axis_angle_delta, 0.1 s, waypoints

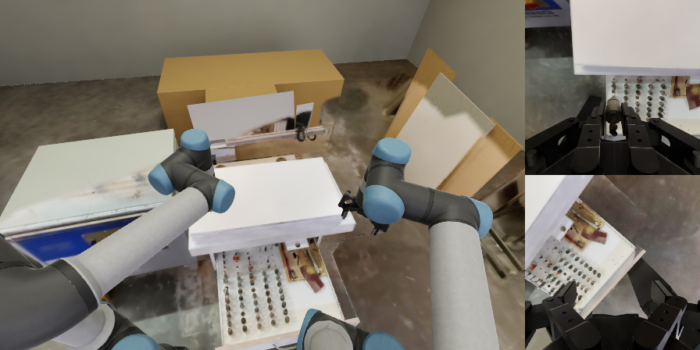R 327 -301 313, -3 0 -100, -64 -77 2, 85. L 462 179 246, 0 1 -100, 17 -99 -1, 17. Camera -102 -1 987, 69 -1 -73, -1 -100 0

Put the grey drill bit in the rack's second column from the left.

right position: 0.0 0.0 0.0; gripper: 8.5
left position: 0.2 -4.1 -6.3; rotation: 0.17 -0.11 0.98 0.4; gripper: 0.0
